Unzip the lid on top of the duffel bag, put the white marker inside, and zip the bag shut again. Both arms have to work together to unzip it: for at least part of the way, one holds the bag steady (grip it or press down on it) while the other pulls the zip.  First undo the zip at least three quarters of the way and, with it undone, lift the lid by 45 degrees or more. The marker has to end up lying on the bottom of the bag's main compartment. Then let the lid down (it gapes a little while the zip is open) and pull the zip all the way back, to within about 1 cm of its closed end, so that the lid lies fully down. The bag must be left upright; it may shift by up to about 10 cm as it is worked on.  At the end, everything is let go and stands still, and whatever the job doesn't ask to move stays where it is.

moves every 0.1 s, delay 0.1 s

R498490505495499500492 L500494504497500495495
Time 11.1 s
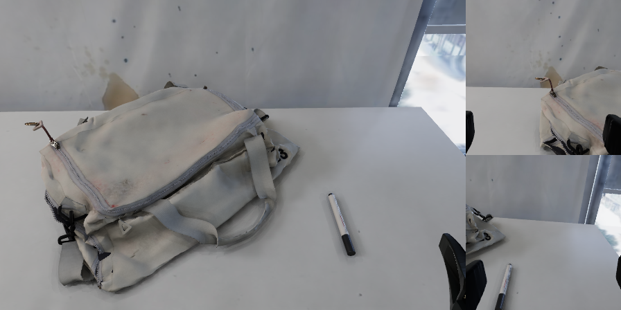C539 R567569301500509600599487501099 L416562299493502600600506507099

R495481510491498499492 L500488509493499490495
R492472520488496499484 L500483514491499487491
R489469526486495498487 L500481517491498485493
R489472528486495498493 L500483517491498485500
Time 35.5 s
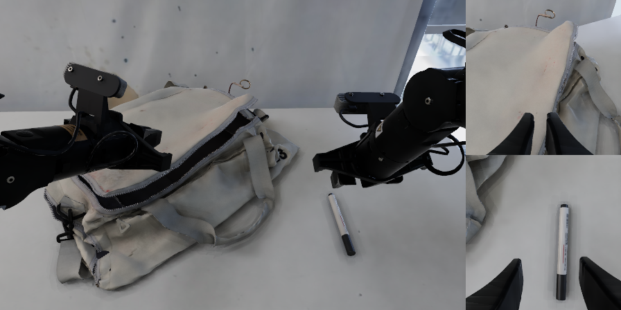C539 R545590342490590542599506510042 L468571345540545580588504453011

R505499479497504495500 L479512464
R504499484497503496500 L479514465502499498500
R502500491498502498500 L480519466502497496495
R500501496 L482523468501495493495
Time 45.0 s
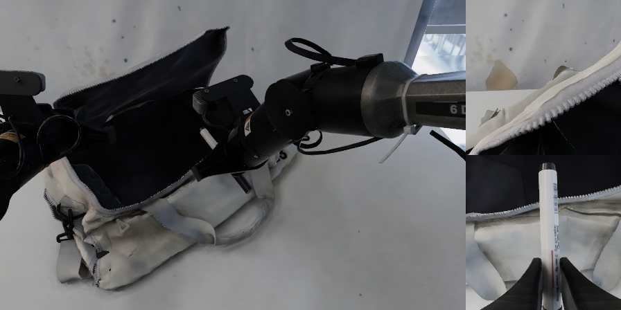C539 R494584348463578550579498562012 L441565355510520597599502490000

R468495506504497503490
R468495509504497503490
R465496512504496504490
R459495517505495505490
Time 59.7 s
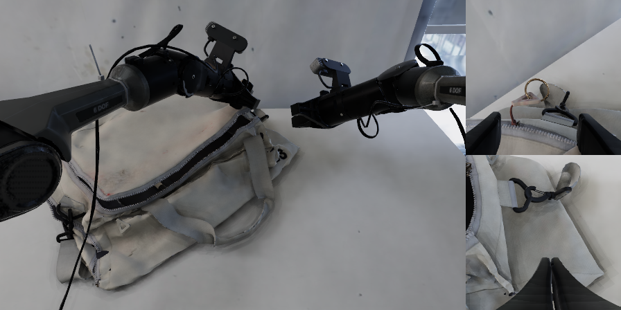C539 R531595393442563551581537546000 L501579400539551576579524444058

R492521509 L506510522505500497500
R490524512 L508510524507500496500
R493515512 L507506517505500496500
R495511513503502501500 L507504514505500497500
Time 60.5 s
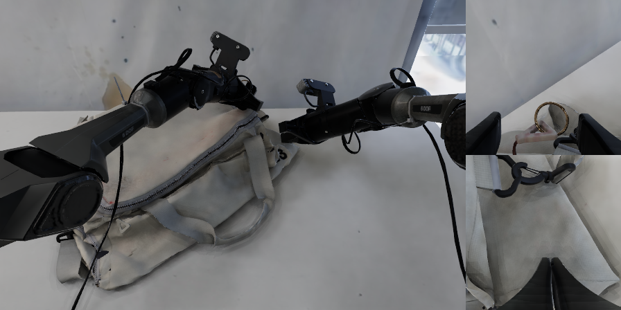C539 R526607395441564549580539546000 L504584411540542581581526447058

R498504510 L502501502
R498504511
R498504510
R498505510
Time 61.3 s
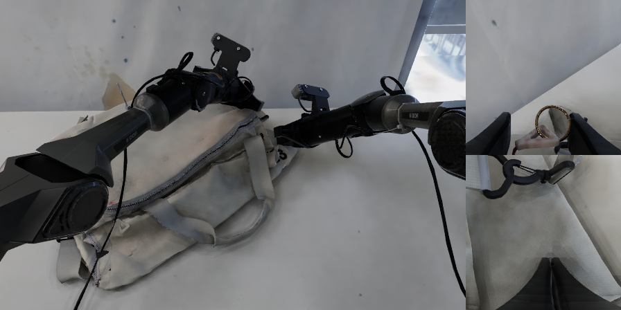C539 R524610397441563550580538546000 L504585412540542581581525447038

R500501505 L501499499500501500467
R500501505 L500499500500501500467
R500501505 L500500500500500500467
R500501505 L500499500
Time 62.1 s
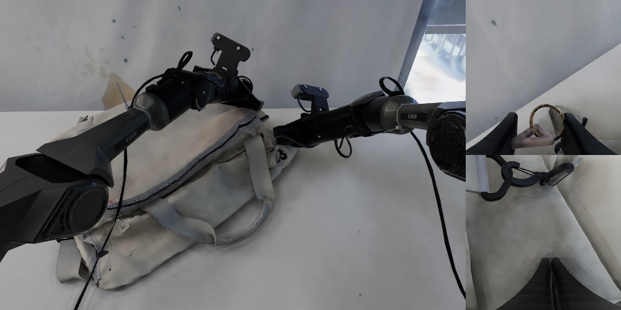C539 R524610398441563551580538546000 L504585412541542581581525447034

hold
hold
hold
R505515498495503500500 L505501491496500499490
R509530495491505500500 L510503483492500498490
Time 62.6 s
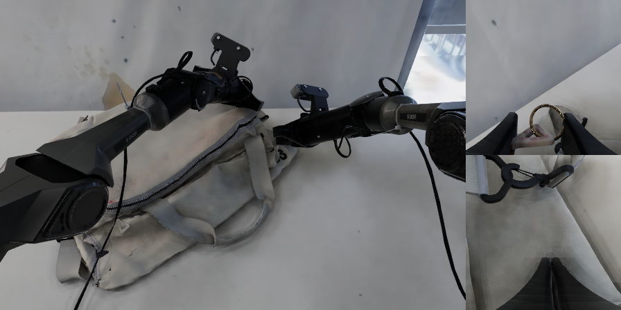C539 R524610398441562551580538546000 L504585412541542581581525447034

R508528495492505501500 L509503484492500498490
R509538492491504498500 L513505479490500498490
R512549488490503496500 L517505474487500498490
R512547489491502496500 L522503470488501497490
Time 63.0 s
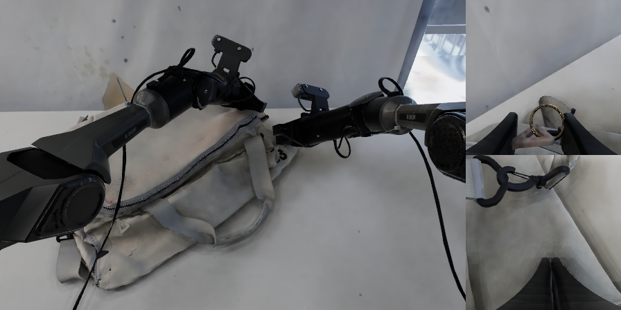C539 R524610398441562552581540543000 L505586409540547579582519446034

R511545489492501496500 L527500468490502497490
R511544489492501495500 L531497469493504498490
R511544489493501495500 L533496470494504498490
R511544489493500495500 L532495470495505499490
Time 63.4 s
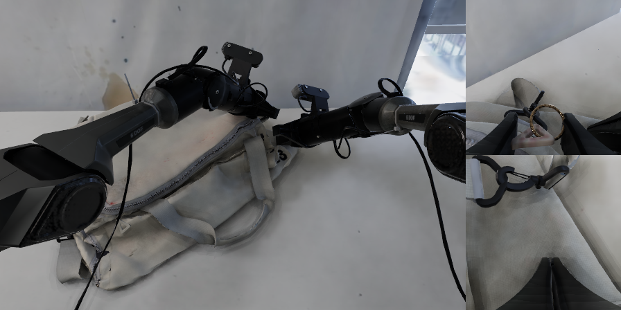C539 R524611398441562552581540543000 L511589400542556571582510444034

R511544489493500495500 L532493470496505499490
R511544489493500495500 L536493465495506499490
R511544489493500494500 L541494460494507499490
R511544488493499494500 L541495456494509500490
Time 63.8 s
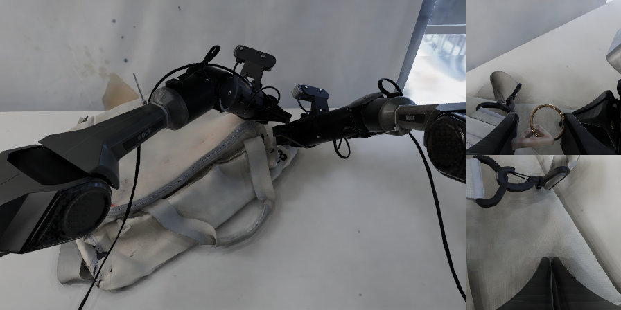C539 R524611399441562552581540544000 L517589394543560567581508442034

R511543488494499494500 L536492459494508500490
R511543489493500494500 L521496460494506501490
R511543488493500495500 L512499459494504501490
R511543488493500495500 L503501460495503501490
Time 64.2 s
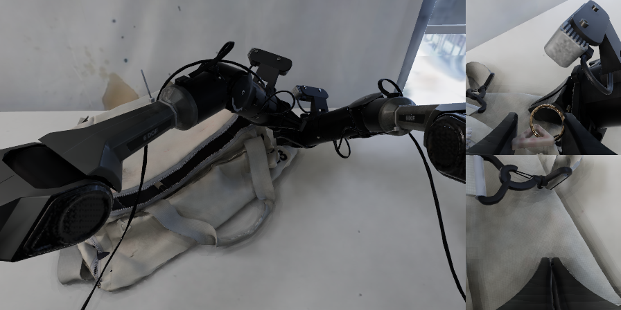C539 R524611399442562552581537547000 L521588386543565563579507439033

R511543488493500495500 L498502464495503501490
R511543488492501496500 L490504468495502501490
R511543488491502496500 L482506471495500502490
R511543488492502496500 L476503475496499501490
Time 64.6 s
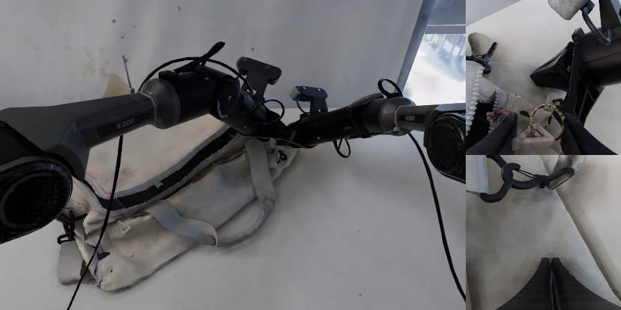C539 R524611399442562552580534549000 L514592378540571558579505439033

R511543488492501496500 L471494482498498500490
R511543488492501496500 L480490489
R511543488492501496500 L478495487499498500490
R511543488492501495500 L473500484497497501490
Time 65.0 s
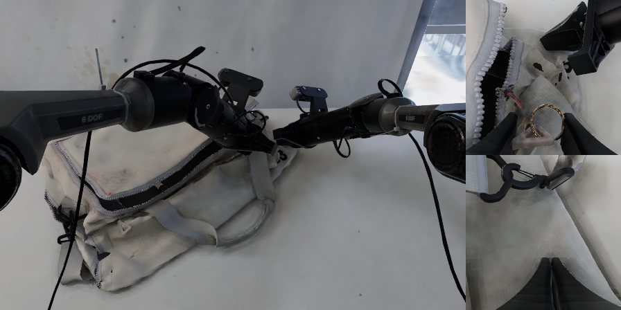C539 R524611399441562552580534549000 L506593372537574556581505441033

R511543488492501495500 L475500485497497501490
R511543488492500495500 L473500484497497502490
R511543488493500495500 L468502481497497502490
R511543488493500495500 L471502484497497501490
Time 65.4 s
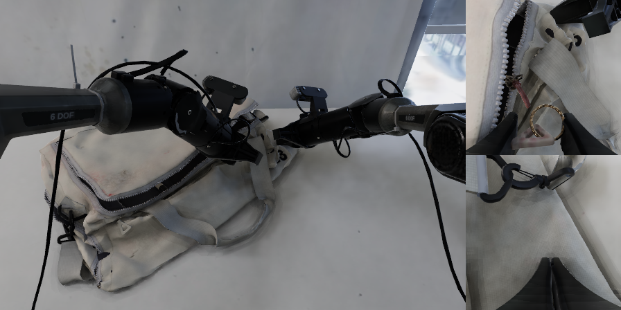C539 R524611399441562552580534549000 L498595366533578553582505443033

R511543488493500494500 L470502481497497501490
R511543488493500494500 L468502478497497502490
R511543488493500495500 L471501480498497502490
R511543488493500494500 L470502478497497502490
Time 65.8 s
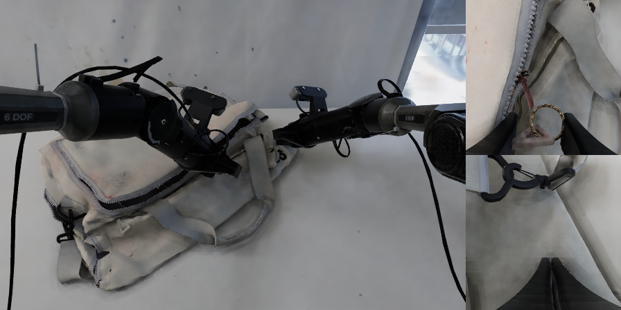C539 R524611399441562552580534550000 L490596360530581551583504445033

R512544488493499494500 L468502475497497502490
R512544488493499494500 L472501478497497501490
R512543488493499494500 L470500476498497501490
R512544487493499494500 L469500473498497501490
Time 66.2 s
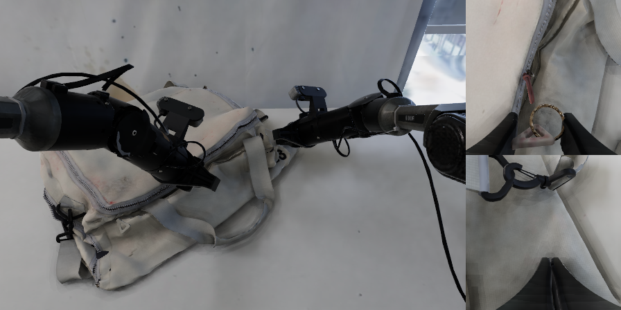C539 R524611399441562552580533551000 L480598352526584548585504448033

R512544487493499494500 L473500476498497501490
R512544487493499494500 L473499475498497501490
R512545487493499494500 L471499473497497502490
R512545487493500494500 L475499477498497501490
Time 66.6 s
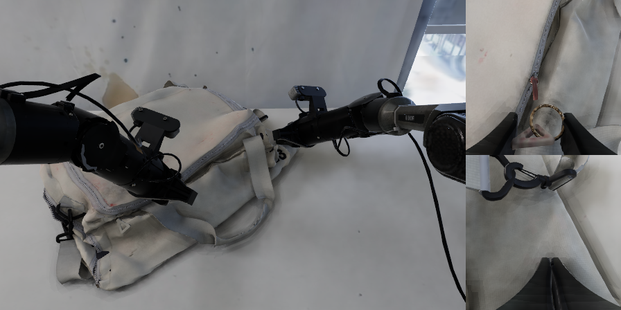C539 R524611399441562552579532552000 L472598346523585547587504450033

R512545487493499494500 L474498477498496501490
R512545487492499494500 L471498476498495501490
R508530490495499495500 L469497476498494500490
R504516494498498497500 L469497477498494500490
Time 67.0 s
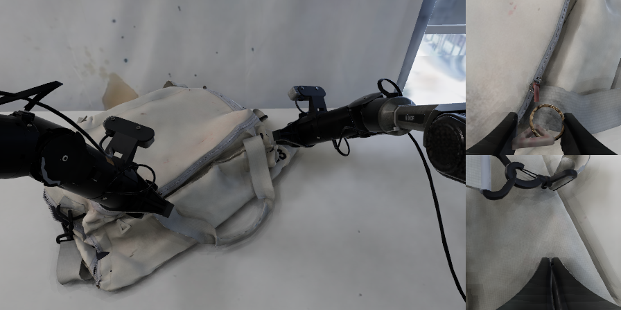C539 R524611399441562552579530553000 L462598338519587546589504455033

R504503494499498497500 L479498484499496500490
R503490493500497498500 L489499490
R502483494 L496499494
R506472492 L498499496
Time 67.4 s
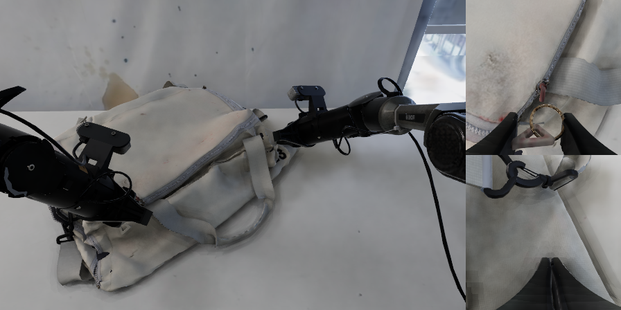C539 R524610399442563552579528555000 L456597334517587546591504458033

R509460490 L498499496
R511451489 L498500496
R511462490 L498500496
R499470483 L498500496
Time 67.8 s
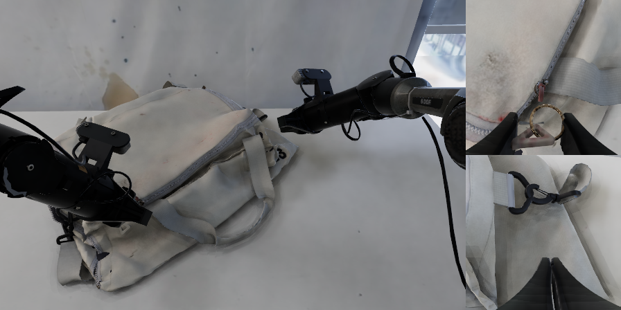C539 R526599397442563552579528555000 L456597334517587546591504458033

R489475476 L498500496
R481475471 L498499496
R471476473 L499499497
R466479477
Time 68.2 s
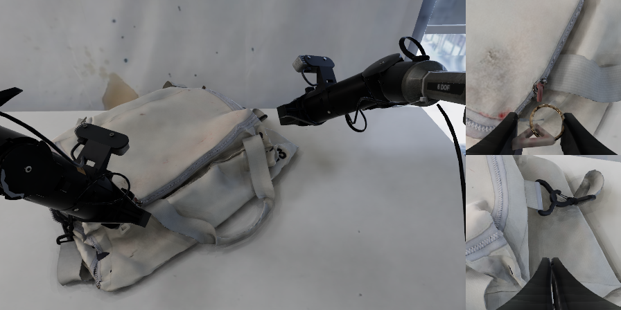C539 R522591390441563551578529555000 L456597333517587546591504458033

R464482479
R474488484
R473490487
R470491488
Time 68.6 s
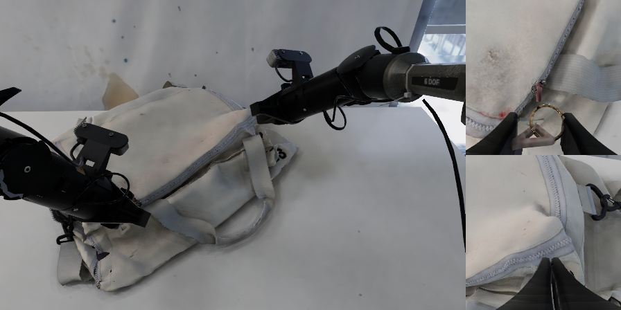C539 R510587384441563550578529556000 L456597333517587546591504458033

R465491487
R472492489
R471494490502501497500
R469496492503501494500
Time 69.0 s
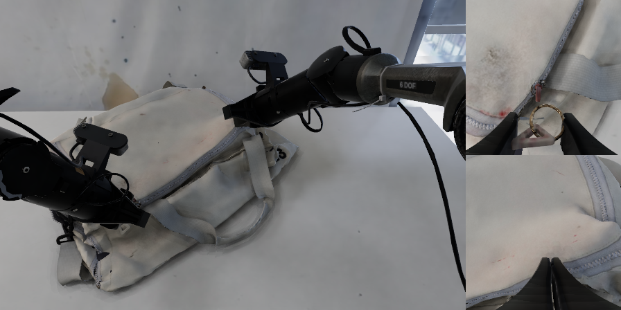C539 R499586380441564549578529556000 L456597333517587546591504458033

R465495494503502492500
R471494496503501493500
R471498498502501494500
R469502498502502493500
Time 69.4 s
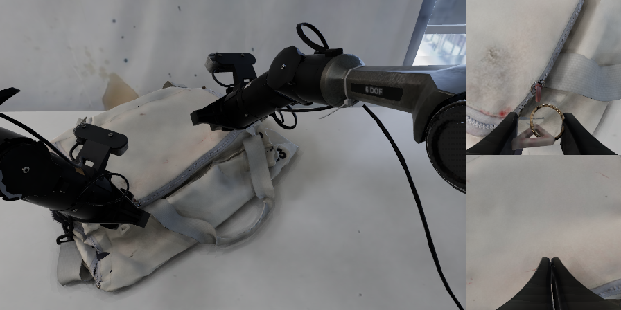C539 R488586377446567551579522557000 L456597333517587546591504458033

R467503499502503493500
R472502498502502494500
R476502497501501494500
R481501498500501495500
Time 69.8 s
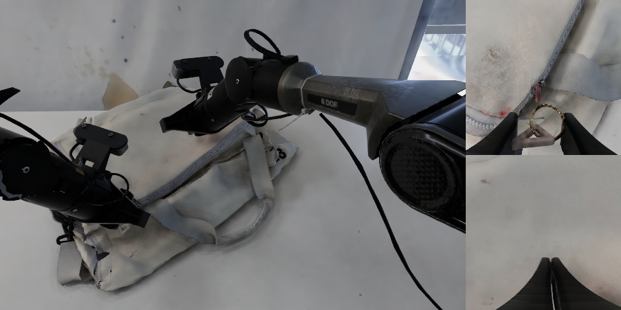C539 R476587376451570553581514556000 L456597333517587546591504458033

R485500499500501496500
R488500499501501496500
R490500500501501497500
R493499500501501497500
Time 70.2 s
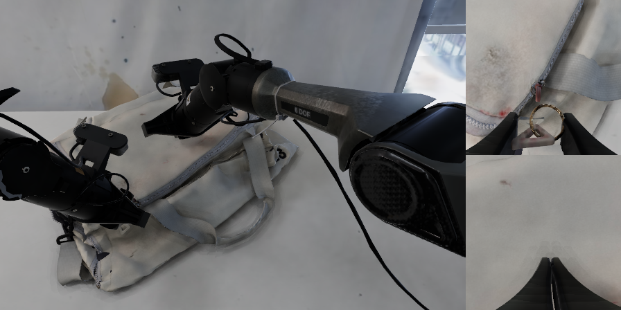C539 R470589376454571553582511556000 L456597333517587546591504458033

R494499500
R494498500500501497500
R494498500
R495499500
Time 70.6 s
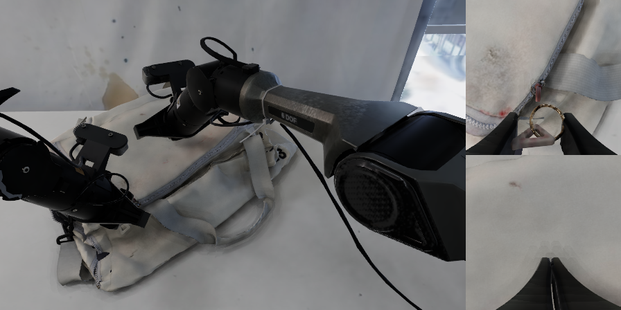C539 R467589376456572553582509556000 L456597333517587546591504458033

R498498500
R500498501
R502497501
R502496501
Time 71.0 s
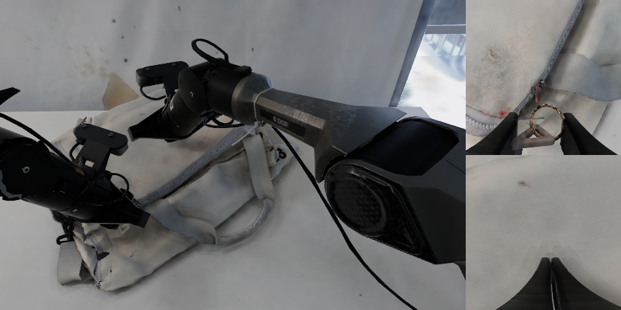C539 R466590375456573553582508556000 L456597333517587546591504458033

R503497501
R503496502
R503496502
R502496501
R502497501
R503497501
R503496502
R503497502
R502497501
R505512499499501497500 L492499497499497499490
R507526496497501495500 L484497493499493499490
R508529496496501495500 L484497493499493499490
R510535492494501493500 L480496493498491499490
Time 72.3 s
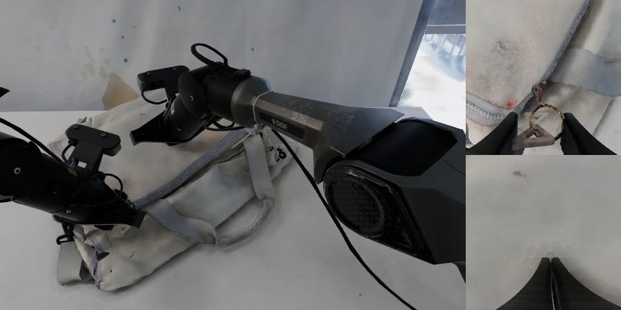C539 R466592375458574552583508556000 L453597331516587546593503462033

R514544488491500490500 L475495493499491499490
R514545487490500490500 L478496494499492499490
R516548485489500489500 L477494500500489498490
R518553483488500488500 L475492506501485496490
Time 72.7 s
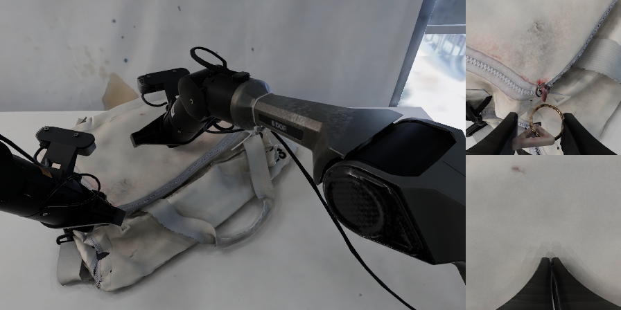C539 R466593375458574552583507556000 L446595329513588546596501472033

R517552484488499488500 L472490515502481495490
R517551484489499488500 L472489521502480494490
R517551484489499488500 L475487527503483495490
R517551484489499488500 L477486533504486496490
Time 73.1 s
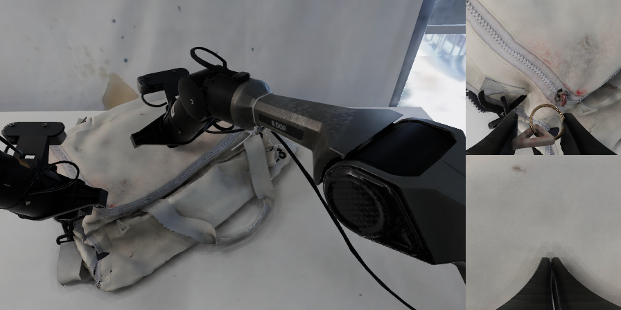C539 R466593375458574552582506557000 L438593333508586549600495492033

R517550484489499488500 L478487535504488497490
R517550484489498488500 L479487537504488497490
R517550484489498488500 L479487538504489498490
R517550484489498488500 L478487539505491499490
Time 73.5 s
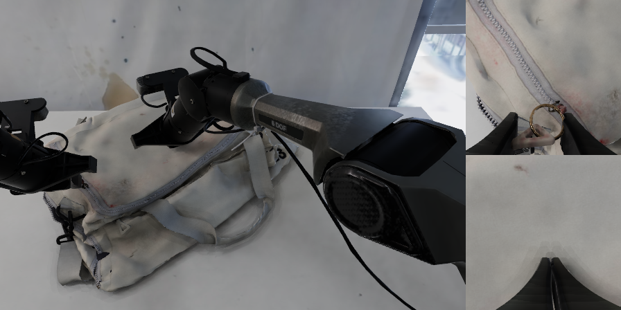C539 R466593375458574552581505558000 L432589343504584553599492505033

R516550484489499488500 L477489538505493500490
R516550484489499488500 L476490538505494501490
R517550484489499488500 L476490539505495502490
R517551484489499488500 L475489539506496502490
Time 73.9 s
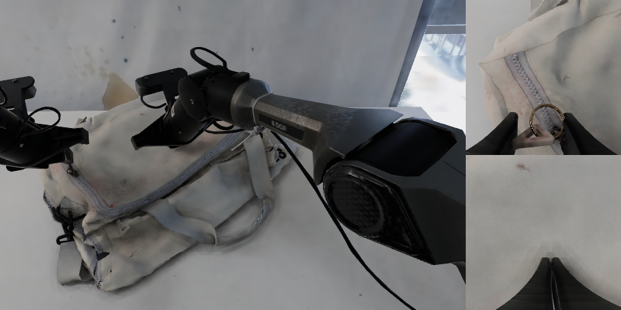C539 R466593375458574552580504559000 L425586353500582557598490515033

R517551484489499488500 L475490538506497503490
R517550484489499488500 L474490538507498504490
R517550485489499488500 L475491538507498504490
R517550485489498488500 L475491538507499504490
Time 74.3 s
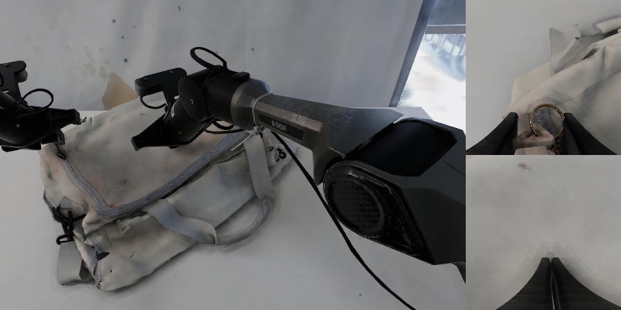C539 R466593375458574552580503560000 L417584364496580560598491519033

R517551484489498487500 L477492535507499504490
R517551484489498487500 L478493532507500504490
R517551484489499488500 L481494528506499503490
R517551484489499488500 L482494527506499503490
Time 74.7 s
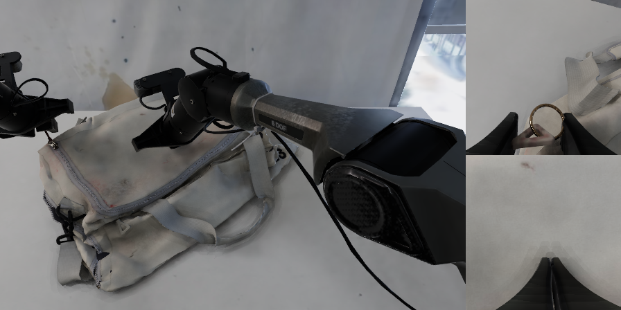C539 R466593374458574552579501562000 L412584371493578562598493520033

R517551485489499488500 L485489523507499503514
R518551484489499488500 L488486517507500503512
R513536490493499491500 L491486514506501503524
R508523495496499494500 L495491510504502503514
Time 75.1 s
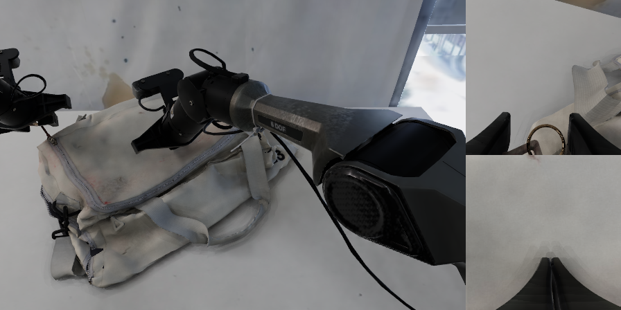C539 R466593374458574552577499563000 L408584376492577564597493521044

R507520497497499495500 L497494507503502503507
R505504500501499497500 L498484504502503504506
R503488503504499500500 L499471502502504504506
R511476500503500500525 L503464489501506507509
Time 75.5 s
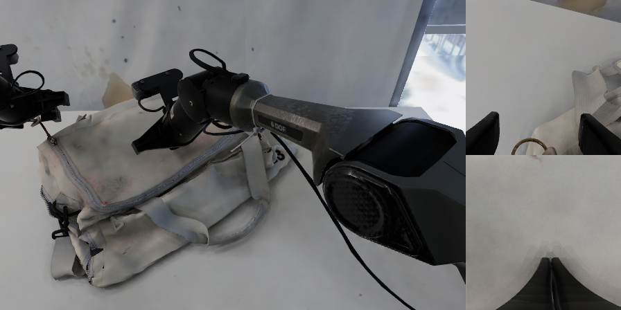C539 R466593374458574552577498564000 L408582377491576565598495520062

R519463496503500500525 L507461478501508508506
R521461496502500500540 L508472476501507508500
R519466498502501500527 L508486480500506507500
R515477498500501500514 L507495485499505505500
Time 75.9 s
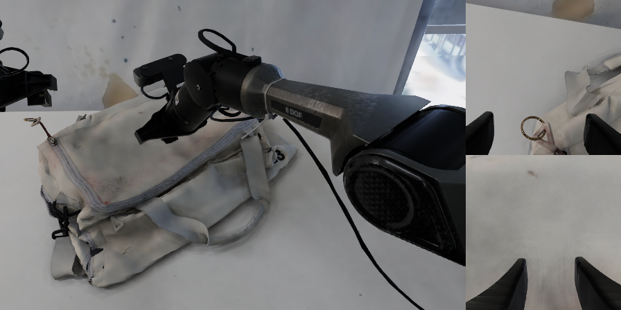C539 R469586373457573553576496565035 L409571372491574567599499515069

R513486498 L506498489499504504500
R512489498 L505497491500503504500
R511488498 L505497493500503504500
R511487498 L504497493500503503500
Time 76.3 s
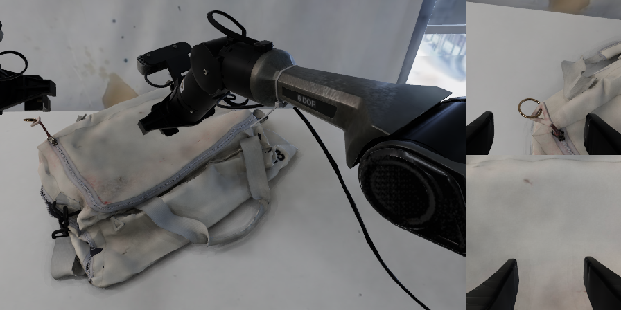C539 R471581373457573553575496566049 L411570366490575566599503511069

R511486498 L504496493501502503500
R510488499 L504497494501502502500
R509491500 L503497498
R508493500 L502498501
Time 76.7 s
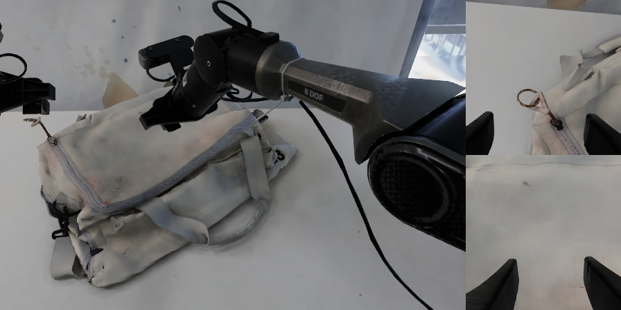C539 R472578372457573553575496566049 L412569364490575566599504510069

R507493501 L501498502
R507493500 L501498502
R507494501 L501498502
R507493501 L501498502
R507493501 L501498502
R507493501 L501498502
R507493501 L501498502
R506493501 L501498502
R506493500 L500498501
R506493500
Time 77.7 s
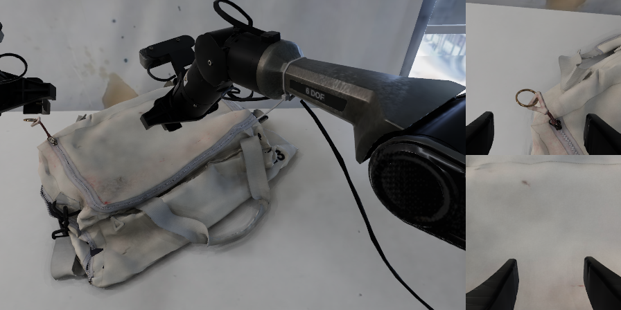C539 R473578372457573553575496566049 L412569364490574566599504509069

R506493501
R506493501
R506493501
R506493501
R506493501
R506494501
R504496500
R502499500
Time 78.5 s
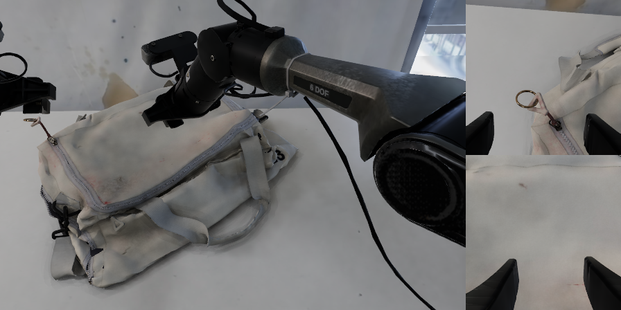C539 R474577372457573554576496565049 L412568364490574567599505509069

hold
R501502499
R501502499
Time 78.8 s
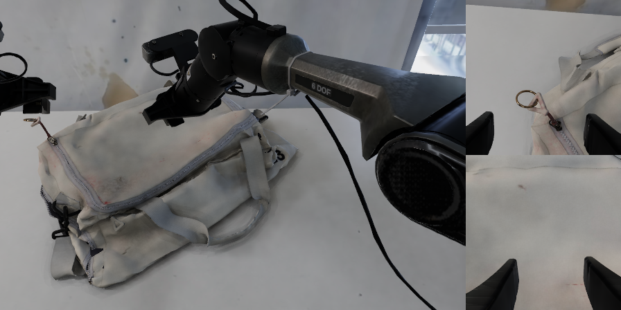C539 R474576372457573554576496565049 L412568364490574567599505509069

done
